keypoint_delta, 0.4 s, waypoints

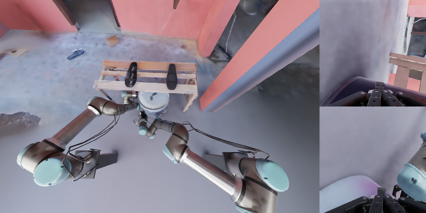R -195 1103 391, -11 55 83, -58 -71 40, 0. L -136 1109 598, 91 40 13, 36 -90 25, 0. Camera 1178, 0 92 38, 100 1 0

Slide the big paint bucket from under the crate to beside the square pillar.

R519495499499494503505501499 L527497479503493495500501493
